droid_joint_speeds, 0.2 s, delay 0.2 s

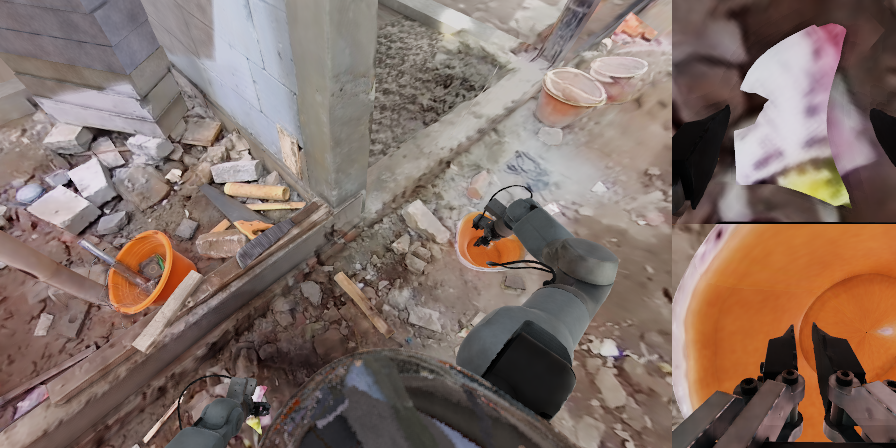R joints -72 25 21 37 35 -20 -44, 184 -796 146, 19 -6 -98, -2 -100 6, 11. L joints 12 -55 81 -73 -67 28 -7, 343 162 6, 11 -14 -98, -79 -61 0, 85. Camera 112 0 1235, 39 -36 -85, -67 -74 0

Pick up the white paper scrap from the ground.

[0.00, 0.00, 0.00, 0.00, 0.00, 0.00, 0.00, 1.00, 0.00, 0.00, -0.01, -0.01, -0.02, 0.01, -0.04, 0.61]
